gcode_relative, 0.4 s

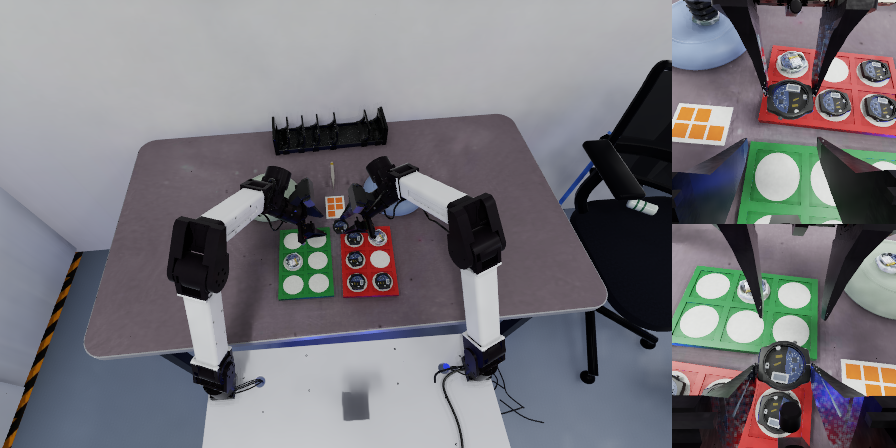R 379 -15 89, -6 70 -71, 99 10 1, 46. L 381 53 93, 5 -70 -71, -100 -9 1, 60. Camera -169 34 919, 55 -2 -83, -6 -100 -1

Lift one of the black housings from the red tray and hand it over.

T1 G91 G1 X2.6 Y8.8 Z0.6 A0.0 B0.0 C0.0 S33.4
T2 G91 G1 X0.0 Y0.0 Z0.0 A0.0 B0.0 C0.0 S60.8
